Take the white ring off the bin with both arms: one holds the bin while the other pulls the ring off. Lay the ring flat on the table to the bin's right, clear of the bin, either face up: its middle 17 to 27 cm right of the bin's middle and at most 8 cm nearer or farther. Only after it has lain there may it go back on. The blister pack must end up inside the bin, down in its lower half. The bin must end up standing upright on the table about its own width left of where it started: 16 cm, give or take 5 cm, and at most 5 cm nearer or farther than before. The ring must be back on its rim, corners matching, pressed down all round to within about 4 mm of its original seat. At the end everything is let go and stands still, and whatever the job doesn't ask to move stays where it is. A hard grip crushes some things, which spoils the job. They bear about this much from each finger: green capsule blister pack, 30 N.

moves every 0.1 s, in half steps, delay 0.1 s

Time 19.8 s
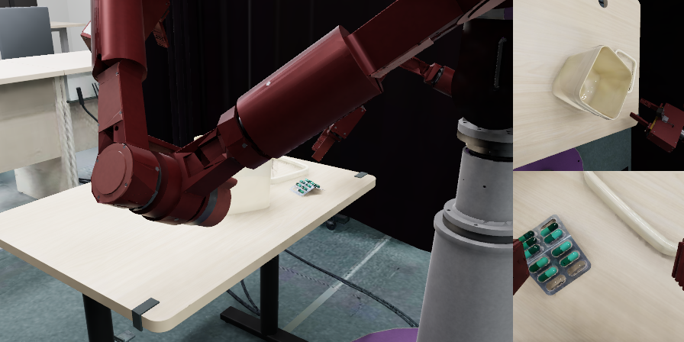C521 R539605558444583497503506600079e666575554 L452536484507569572544433560092e471551374

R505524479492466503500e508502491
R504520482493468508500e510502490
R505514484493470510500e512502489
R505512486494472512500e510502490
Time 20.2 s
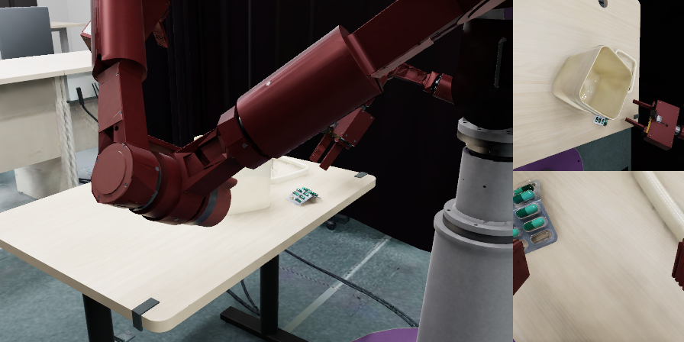C521 R540610554443579478477510597079e668575552 L452536484507569572544433560092e471551374

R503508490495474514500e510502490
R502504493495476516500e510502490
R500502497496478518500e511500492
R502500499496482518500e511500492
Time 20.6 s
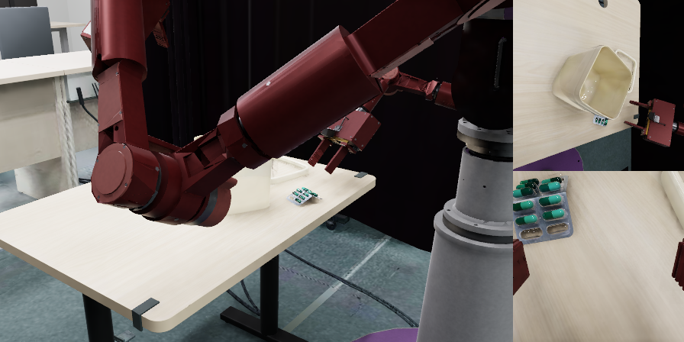C521 R540611552440571464457509590079e670576550 L452536484507569572544433560092e471551374

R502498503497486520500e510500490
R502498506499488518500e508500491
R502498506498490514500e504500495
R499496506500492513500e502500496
